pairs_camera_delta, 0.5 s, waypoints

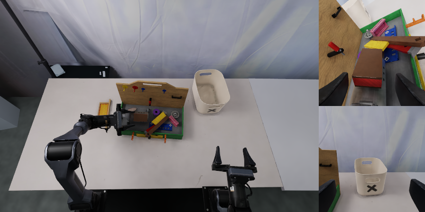R 290 180 706, 7 -87 48, 100 5 -4, 100. L -146 68 930, 86 -4 50, 0 100 7, 64. Camera 988, 2 -48 -88

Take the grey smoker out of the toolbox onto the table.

R: position x=+0 y=+0 z=+0 rotation rx=+0.1 ry=+0.0 rz=+0.0 | L: position x=+34 y=-5 z=+21 rotation rx=+0.3 ry=+0.3 rz=-0.4 grip=-2
